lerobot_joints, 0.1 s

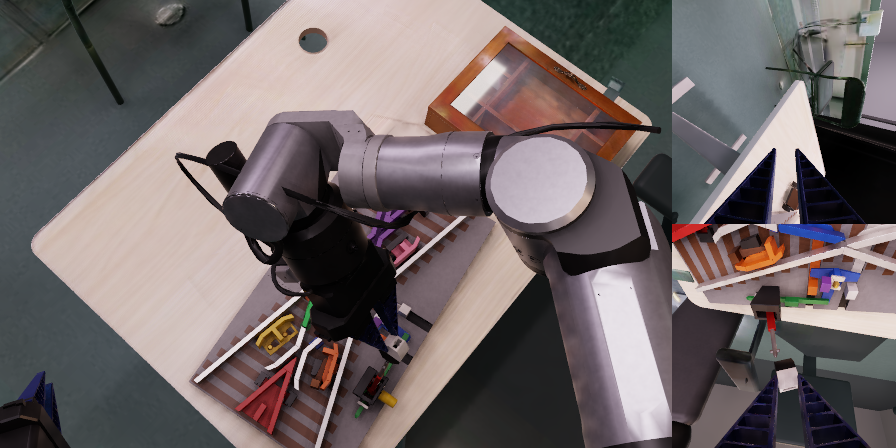R joints -88 -43 89 -73 -112 97 -72, 280 -187 160, -52 -11 -85, 44 -88 -15, 22. L joints -26 66 -59 -117 -15 44 -89, 442 210 115, 81 -14 -57, 56 -9 82, 20. Camera 169 -56 1024, 29 -16 -94, -48 -88 0
{"right_j1.pos": -87.6, "right_j2.pos": -42.7, "right_j3.pos": 89.3, "right_j4.pos": -72.7, "right_j5.pos": -112.4, "right_j6.pos": 96.5, "right_j7.pos": -72.4, "right_grip.pos": 21, "left_j1.pos": -26.3, "left_j2.pos": 66.2, "left_j3.pos": -59.3, "left_j4.pos": -117.3, "left_j5.pos": -15.0, "left_j6.pos": 43.9, "left_j7.pos": -89.0, "left_grip.pos": 20}

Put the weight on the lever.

{"right_j1.pos": -88.7, "right_j2.pos": -42.5, "right_j3.pos": 89.8, "right_j4.pos": -76.0, "right_j5.pos": -111.4, "right_j6.pos": 95.8, "right_j7.pos": -68.4, "right_grip.pos": 0, "left_j1.pos": -26.3, "left_j2.pos": 66.2, "left_j3.pos": -59.3, "left_j4.pos": -117.3, "left_j5.pos": -15.0, "left_j6.pos": 43.9, "left_j7.pos": -89.0, "left_grip.pos": 21}
